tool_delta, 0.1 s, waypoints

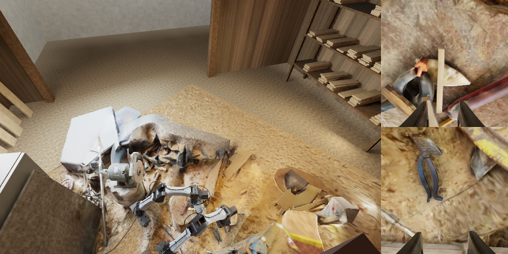R 251 1640 501, 1 100 -9, 97 1 25, 36. L 29 1557 628, 0 100 0, -85 0 -53, 26. Camera 1662, 0 72 70, 100 0 0

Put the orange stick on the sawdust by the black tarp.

R499498487499500499499 L504505527501501500501
